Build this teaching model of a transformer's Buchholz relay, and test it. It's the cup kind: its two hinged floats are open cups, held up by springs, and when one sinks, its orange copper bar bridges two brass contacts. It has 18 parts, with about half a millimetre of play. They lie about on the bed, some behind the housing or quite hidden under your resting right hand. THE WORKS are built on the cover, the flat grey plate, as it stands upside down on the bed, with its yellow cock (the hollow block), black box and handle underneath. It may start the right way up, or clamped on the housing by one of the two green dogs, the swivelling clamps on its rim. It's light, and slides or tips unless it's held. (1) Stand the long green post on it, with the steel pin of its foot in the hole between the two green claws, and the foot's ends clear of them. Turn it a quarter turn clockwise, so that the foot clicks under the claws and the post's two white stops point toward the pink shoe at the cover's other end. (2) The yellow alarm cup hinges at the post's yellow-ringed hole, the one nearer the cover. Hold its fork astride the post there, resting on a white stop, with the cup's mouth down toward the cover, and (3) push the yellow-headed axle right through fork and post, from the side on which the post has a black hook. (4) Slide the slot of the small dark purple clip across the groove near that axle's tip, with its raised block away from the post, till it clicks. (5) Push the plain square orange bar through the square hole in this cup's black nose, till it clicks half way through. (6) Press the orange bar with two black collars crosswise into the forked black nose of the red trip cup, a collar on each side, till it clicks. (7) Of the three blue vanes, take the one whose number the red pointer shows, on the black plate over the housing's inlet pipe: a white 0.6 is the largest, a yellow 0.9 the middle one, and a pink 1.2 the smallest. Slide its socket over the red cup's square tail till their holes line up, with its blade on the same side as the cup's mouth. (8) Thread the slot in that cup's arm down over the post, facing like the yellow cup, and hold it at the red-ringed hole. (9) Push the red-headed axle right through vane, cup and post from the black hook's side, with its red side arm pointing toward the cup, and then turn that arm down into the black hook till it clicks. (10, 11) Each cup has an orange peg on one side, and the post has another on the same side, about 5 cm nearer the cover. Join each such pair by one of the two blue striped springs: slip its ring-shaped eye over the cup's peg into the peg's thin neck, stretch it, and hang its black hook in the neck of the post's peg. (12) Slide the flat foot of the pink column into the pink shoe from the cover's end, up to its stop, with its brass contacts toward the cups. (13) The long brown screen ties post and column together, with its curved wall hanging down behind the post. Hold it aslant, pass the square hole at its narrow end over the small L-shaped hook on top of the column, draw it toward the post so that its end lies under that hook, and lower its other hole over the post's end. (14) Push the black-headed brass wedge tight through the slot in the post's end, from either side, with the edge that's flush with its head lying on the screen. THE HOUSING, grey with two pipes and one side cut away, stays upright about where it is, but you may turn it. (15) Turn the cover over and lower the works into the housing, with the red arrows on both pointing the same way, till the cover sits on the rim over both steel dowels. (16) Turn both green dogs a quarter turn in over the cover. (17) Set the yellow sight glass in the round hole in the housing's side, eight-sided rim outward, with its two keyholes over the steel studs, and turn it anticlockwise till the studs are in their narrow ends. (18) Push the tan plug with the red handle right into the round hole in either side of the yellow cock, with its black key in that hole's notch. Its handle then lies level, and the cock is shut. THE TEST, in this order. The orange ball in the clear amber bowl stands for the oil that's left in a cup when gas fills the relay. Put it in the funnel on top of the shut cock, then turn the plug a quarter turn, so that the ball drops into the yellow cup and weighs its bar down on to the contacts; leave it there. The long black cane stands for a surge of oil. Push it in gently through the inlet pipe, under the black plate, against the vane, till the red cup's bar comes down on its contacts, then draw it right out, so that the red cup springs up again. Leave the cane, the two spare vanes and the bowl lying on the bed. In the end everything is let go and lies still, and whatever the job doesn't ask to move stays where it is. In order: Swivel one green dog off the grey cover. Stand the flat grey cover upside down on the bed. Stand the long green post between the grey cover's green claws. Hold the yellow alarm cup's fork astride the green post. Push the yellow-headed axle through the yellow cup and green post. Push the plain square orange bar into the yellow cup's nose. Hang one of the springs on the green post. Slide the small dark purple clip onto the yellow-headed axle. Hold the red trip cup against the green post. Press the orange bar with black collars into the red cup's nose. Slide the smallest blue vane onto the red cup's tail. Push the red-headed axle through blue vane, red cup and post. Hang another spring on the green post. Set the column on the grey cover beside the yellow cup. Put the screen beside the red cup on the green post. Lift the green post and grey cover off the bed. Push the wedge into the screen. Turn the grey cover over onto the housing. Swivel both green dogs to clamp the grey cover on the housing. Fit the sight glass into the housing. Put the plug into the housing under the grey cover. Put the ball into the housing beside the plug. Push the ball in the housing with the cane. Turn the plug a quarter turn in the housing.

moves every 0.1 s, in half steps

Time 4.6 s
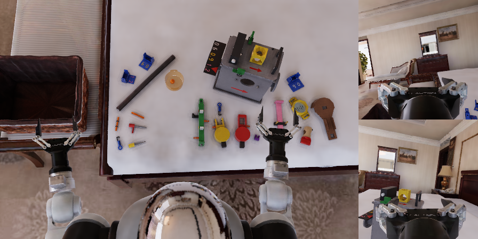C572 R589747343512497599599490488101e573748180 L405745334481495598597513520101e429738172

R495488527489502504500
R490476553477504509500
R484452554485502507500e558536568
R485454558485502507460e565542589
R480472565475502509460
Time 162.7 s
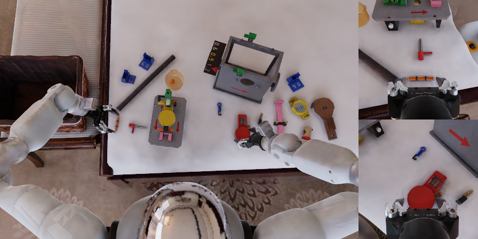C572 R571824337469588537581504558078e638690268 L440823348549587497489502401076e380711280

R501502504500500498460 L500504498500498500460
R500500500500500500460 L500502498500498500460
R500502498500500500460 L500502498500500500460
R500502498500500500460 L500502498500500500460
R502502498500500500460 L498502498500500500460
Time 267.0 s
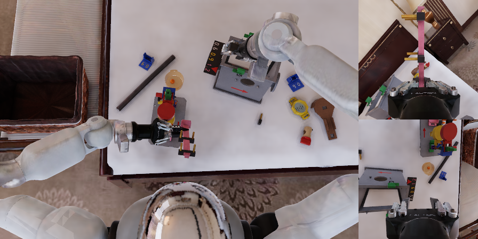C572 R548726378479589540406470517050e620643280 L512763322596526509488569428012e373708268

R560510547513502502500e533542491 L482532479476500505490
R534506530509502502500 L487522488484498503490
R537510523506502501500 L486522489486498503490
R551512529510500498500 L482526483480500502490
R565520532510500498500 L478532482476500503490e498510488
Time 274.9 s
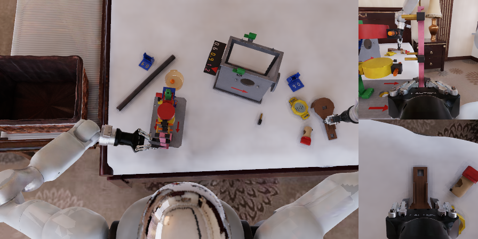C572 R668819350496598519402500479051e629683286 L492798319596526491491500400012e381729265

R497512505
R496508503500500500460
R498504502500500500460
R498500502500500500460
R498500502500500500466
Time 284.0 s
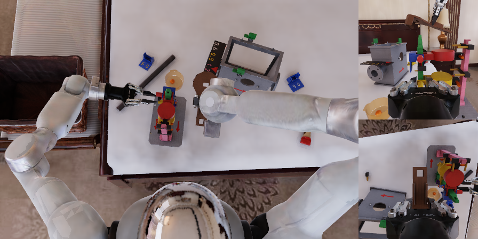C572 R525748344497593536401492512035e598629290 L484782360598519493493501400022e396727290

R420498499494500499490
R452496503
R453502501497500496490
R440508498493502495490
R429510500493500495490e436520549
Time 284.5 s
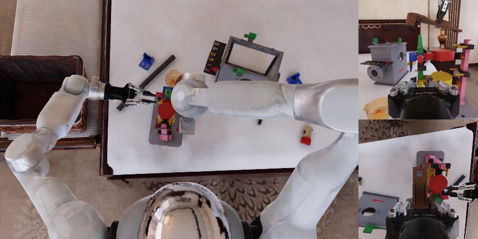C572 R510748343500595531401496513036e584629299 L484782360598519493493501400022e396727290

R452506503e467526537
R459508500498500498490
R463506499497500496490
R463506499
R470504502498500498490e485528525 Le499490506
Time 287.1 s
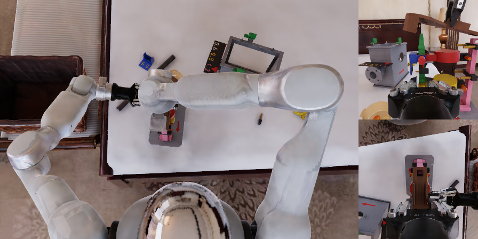C572 R495753343504596527401501513036e573644313 L491782361598519494493502400022e397726292

R498506500 L523506491
L517506493
L517508493
Re507512505 L515506495
Re507514505 L515506495
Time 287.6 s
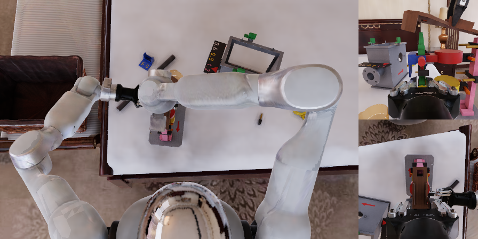C572 R494754343504596527401501513036e574646313 L494783360598519493493502400022e398727292

L515506495
L511506494498502498478
L507504495498502498478
L502504498498500500484
L502504498500500500484
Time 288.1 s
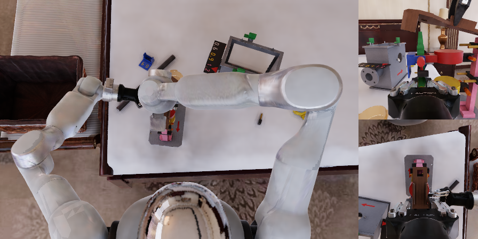C572 R494754343504596526401501513036e574647314 L496783360598518493492501400016e399728293

L502504498500500500484
L502504498
L502504498
L502504498
L502504498
L502504498
L502504498
L502502498
L502502498
L500502498
L500504498
L500504498
L500502498
L500502498
R502502500498502502490 L500504498
R502504498 L500504498
R501506496 L500504498
R499508494 L500504498
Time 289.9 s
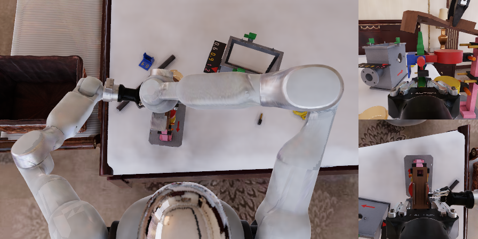C572 R495754344504596526401500514036e575647314 L496783360598518493493501400016e399728293

R499510496 L500502498
R502512498
R502512498 L500502498
R499512496
R499512496e503516505
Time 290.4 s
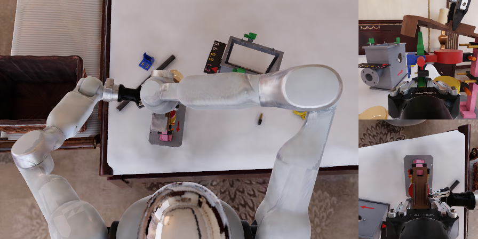C572 R495756344503596526401500514036e575648314 L496783360598518493492501400016e399728293

R499512496e504516507
R500508498496500501490
R501504504494500501490
R502502508494500501490
R499502506494500501490
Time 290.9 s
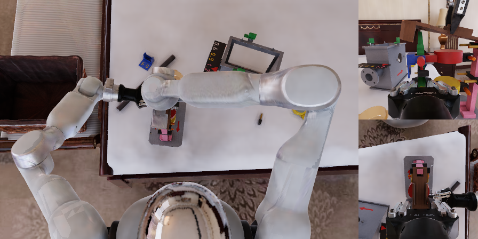C572 R495758345503597523401500514036e576651315 L496783360598518493493501400016e399728293

R500502502
hold
hold
hold
hold
R498504500494500501490
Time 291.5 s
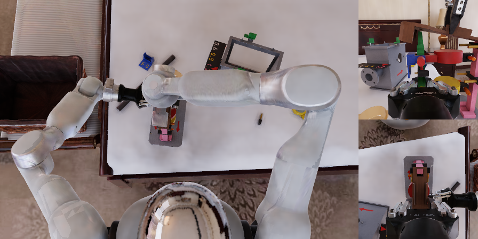C572 R495758345503598521401500514036e576652316 L496783360598518493493501400016e399728293

R498508500490500500490
R501508504488500500490
R499508504488500500490
R498510502488500502490
R498510502488500502490
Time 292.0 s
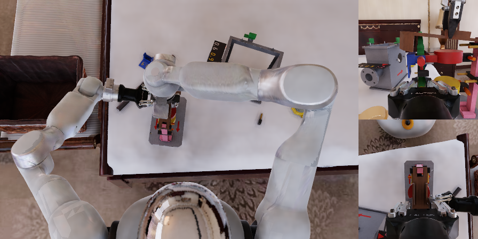C572 R495760345502599511401500514036e576655317 L496783360598518493492501400016e399728293

R498510500486500503490
R498510502486502503490
R498510502488502502490
R498510502488500502490
R498506500492500502490
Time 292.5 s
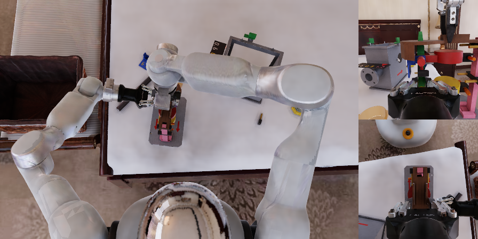C572 R495762345500600500401500514036e576659318 L496783360598518493492501400016e399728293

R498504500e492496502
Re492492500
hold
hold
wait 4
R500500500500500500514
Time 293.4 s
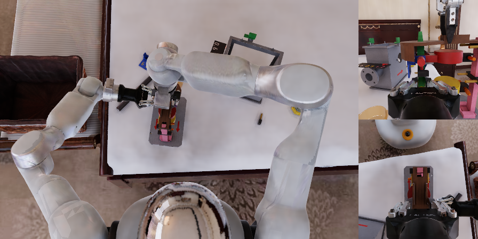C572 R495762345500600499401500514036e576658318 L496783360598518493493501400016e399728293

R500500500500500500510
R500500500500500500509
hold
hold
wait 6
R500474500
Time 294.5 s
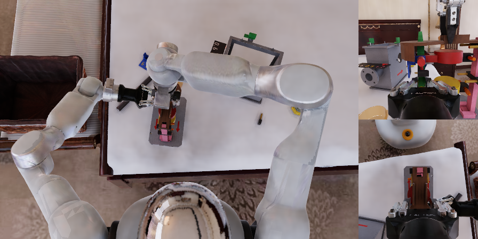C572 R495762345500600499401500514045e576657318 L496783360598518493493501400016e399728293

R500448500
R519448502504504499500
R539464500508508498500
R560494496508510498482
R571516498508510498482e550480474
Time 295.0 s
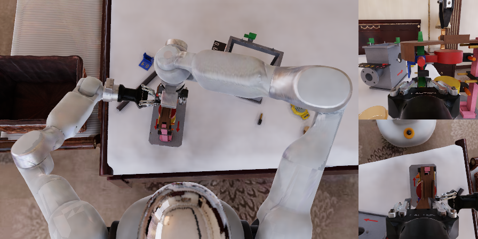C572 R503754345500600503402500519036e583653314 L496783360598518493493501400016e399728293

R573528496506510499487e548484474
R572530502507510496500
R570534504505508497500
R570536503504508497500
R570536503504508499500
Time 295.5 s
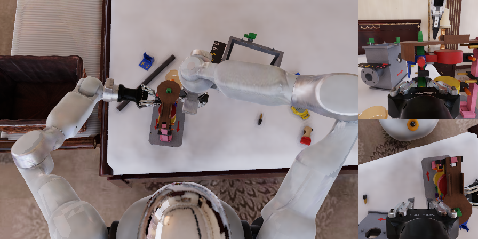C572 R519762346503600509403500526028e595652309 L496783360598518493493501400016e399728293

R567538501504506499500
R567538501504506497500
R567540501504506497500
R567540501504506499500e551528478
R569540501e550532476
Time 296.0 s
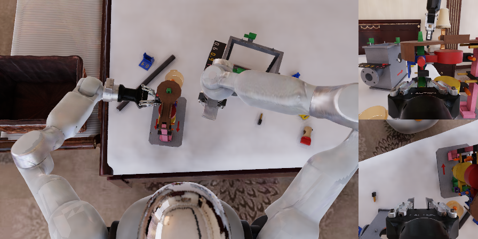C572 R534770348504599513404500530028e605656304 L496783360598518493493501400016e399728293

R567540497502504500500
R567540499
R565540497502504498500
R565542499
R565542497502504500500e541532471
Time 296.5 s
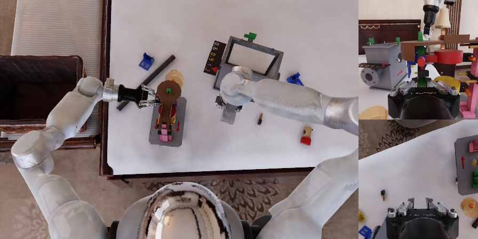C572 R552780349506599516405501532028e615662297 L496783360598518493493501400016e399728293

R567542497e542534467
R564542493500504500500
R564542495
R565544497500504500500
R567544497
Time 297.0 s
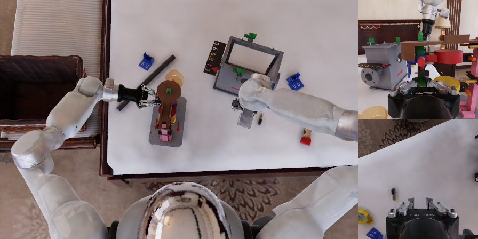C572 R567790349506598517406500534028e623668290 L496783360598518493493501400016e399728293

R566544495
R566544495500504500500
R565548497e525532473
R563550498e522534477
R555548499
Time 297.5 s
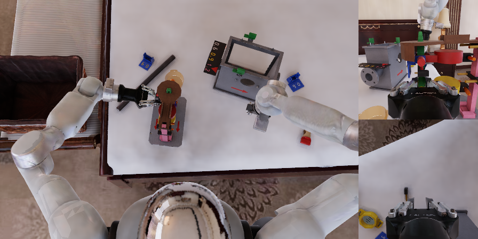C572 R582800350506598517406500535028e629674285 L496783360598518493493501400016e399728293

R535530499
R530526498
R529526500
R530526498
R524522497
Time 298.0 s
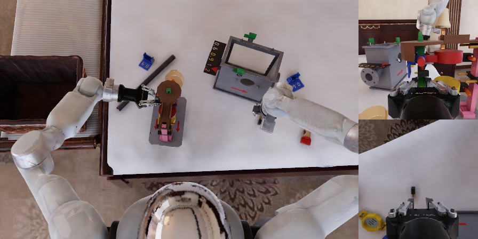C572 R589806350506598517406500535028e630676284 L496783360598518493493501400016e399728293

R520518498
R518516498
R516514497
R514512497
R514512497
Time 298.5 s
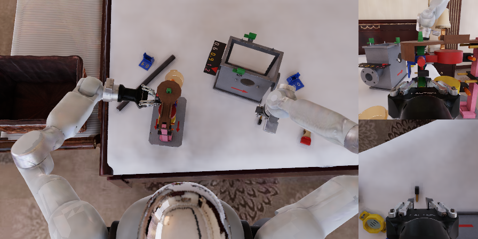C572 R592809350506598517406500535028e630677283 L496783360598518493493501400016e399728293

R514512499
R510510498
R505506497
R502502498
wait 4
R501522494
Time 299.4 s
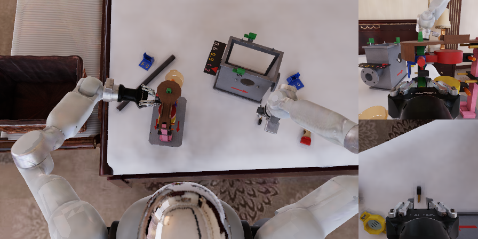C572 R594811350506598517406500535028e630678284 L496783360598518493493501400016e399728293

R500540492
R502536489
R501530494498502498500
R500528500
R498528498
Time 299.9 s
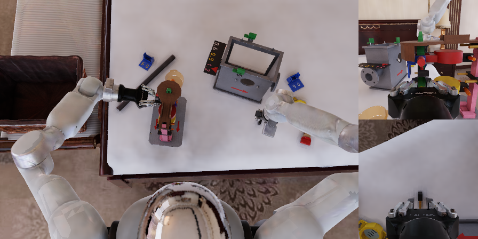C572 R594819349507598516407501536028e628681286 L496783360598518493493501400016e399728293

R500516500
R500514502
R501514504
R500516502
R500514502
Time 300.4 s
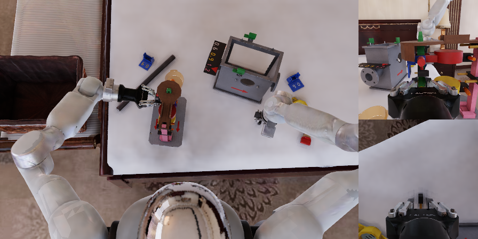C572 R594822349507598516407501536028e627683288 L496783360598518493493501400016e399728293

R499514504
R499516504
R498510502500498500473
R500504502500498500473
R500502500500500498483
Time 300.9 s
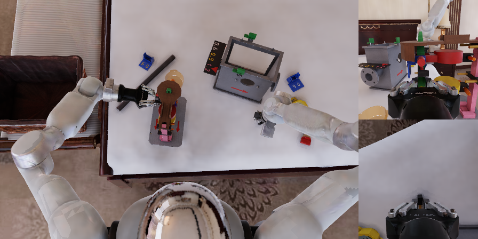C572 R594824350507598516407501536012e627684289 L496783360598518493493501400016e399728293

R500502500500500498489
R498502498500500500489e503506495
R498502498500500500489e505506495
hold
hold
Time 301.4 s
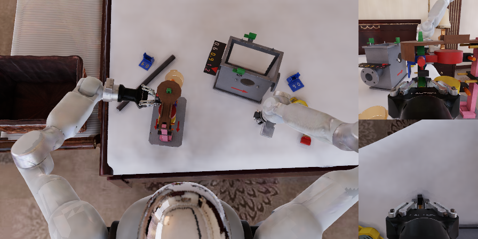C572 R594824350508598516407501536012e627684288 L496783360598518493492501400016e399728293

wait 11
R498470498
R497440496
R478416502502500502490
R460410502505498503490
R438406498507496503490
